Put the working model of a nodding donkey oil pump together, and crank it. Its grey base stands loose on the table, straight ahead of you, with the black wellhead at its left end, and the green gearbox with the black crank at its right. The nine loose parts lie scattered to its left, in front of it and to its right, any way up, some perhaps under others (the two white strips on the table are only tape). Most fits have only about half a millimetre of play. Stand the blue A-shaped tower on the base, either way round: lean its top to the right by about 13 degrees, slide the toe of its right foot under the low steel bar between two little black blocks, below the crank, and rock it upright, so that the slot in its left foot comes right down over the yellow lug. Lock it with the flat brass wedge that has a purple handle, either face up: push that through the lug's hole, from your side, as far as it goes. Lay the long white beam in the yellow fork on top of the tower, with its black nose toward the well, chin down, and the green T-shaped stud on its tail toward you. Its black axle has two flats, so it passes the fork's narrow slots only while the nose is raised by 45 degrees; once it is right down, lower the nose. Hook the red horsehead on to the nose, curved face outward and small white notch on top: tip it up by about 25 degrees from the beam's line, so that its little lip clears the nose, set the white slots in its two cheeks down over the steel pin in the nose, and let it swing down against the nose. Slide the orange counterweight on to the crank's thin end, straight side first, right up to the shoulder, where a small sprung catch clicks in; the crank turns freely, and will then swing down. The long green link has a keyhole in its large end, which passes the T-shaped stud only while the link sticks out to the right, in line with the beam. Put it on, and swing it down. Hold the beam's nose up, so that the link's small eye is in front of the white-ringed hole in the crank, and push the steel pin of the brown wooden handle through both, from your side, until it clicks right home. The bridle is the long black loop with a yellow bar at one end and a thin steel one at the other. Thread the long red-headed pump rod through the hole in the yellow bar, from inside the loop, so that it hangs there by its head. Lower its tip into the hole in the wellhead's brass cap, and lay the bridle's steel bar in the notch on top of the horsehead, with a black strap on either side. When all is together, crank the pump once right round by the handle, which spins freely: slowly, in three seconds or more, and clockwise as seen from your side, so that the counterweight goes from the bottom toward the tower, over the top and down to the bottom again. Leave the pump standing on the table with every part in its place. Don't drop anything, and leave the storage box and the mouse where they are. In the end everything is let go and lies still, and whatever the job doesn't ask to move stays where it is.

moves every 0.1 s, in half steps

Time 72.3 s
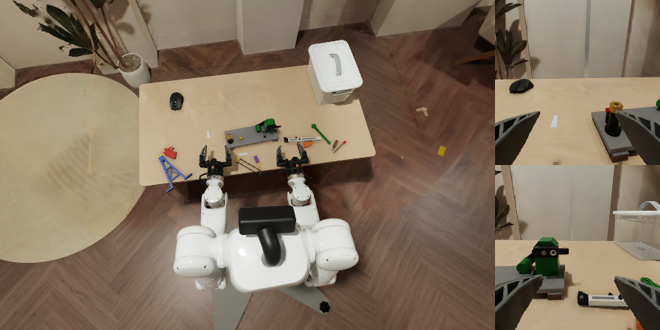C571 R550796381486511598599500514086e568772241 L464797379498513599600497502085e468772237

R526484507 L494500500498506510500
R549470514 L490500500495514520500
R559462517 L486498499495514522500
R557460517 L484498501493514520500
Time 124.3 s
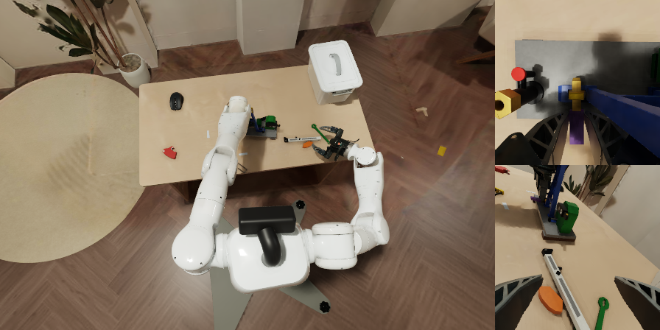C571 R582793390430542558544461581086e613753276 L491811404500599512600500495015e478720324

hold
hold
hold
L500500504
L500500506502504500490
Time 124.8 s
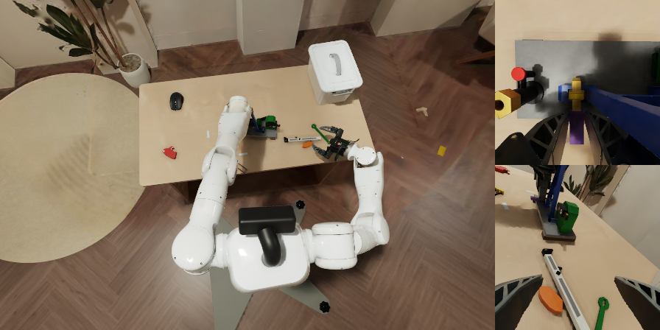C571 R582793390430542558544461581086e613753276 L491811404500599512600501494015e478720324

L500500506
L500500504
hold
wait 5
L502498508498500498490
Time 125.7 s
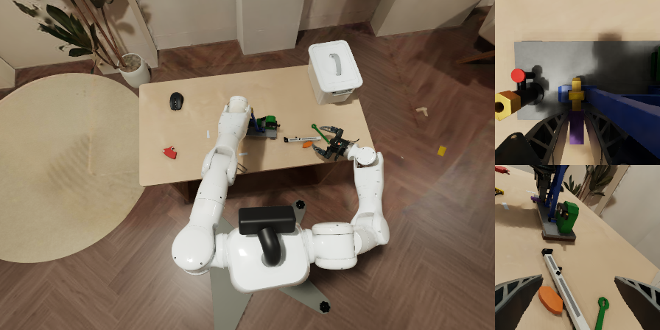C571 R582793390430542558544461581086e613753276 L491811404500599512600501493015e478720324

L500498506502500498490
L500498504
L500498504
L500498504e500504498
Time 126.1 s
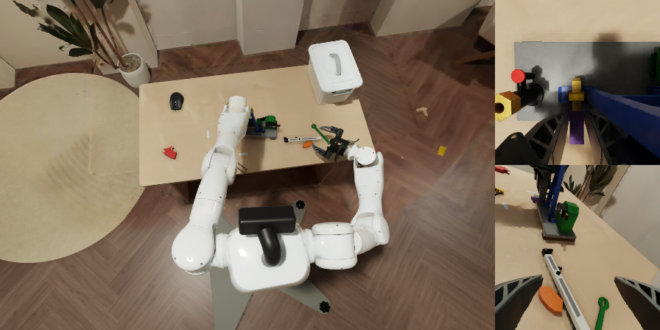C571 R582793390430542558544461581086e613753276 L491811404501599512600500493015e478719324

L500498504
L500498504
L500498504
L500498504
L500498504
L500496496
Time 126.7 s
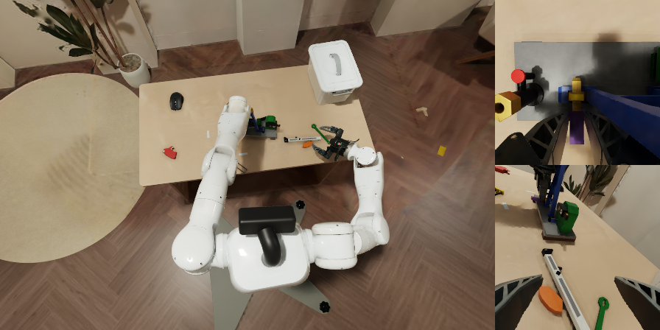C571 R582793390430542558544461581086e613753276 L491811404501599513600500493015e478718324

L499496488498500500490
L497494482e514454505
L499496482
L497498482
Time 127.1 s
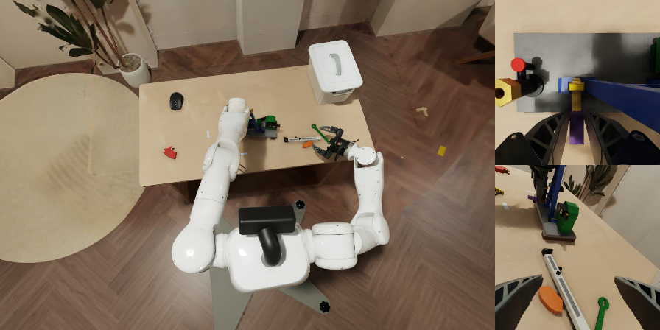C571 R582793390430542558544461581086e613753276 L491810401501599512600499493015e481709325

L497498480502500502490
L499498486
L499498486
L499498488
